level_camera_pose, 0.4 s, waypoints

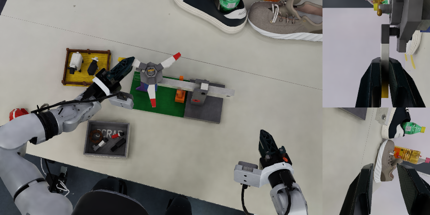R 236 775 163, -14 45 88, -15 -89 43, 28. L -75 782 360, 71 -5 70, 3 100 4, 8. Camera 947, 0 96 29, 100 0 0
R559694291486545588485411543028 L481695340571495570503600504008

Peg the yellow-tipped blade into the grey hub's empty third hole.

R559694291487545588485411543028 L481695340576500565500600500000
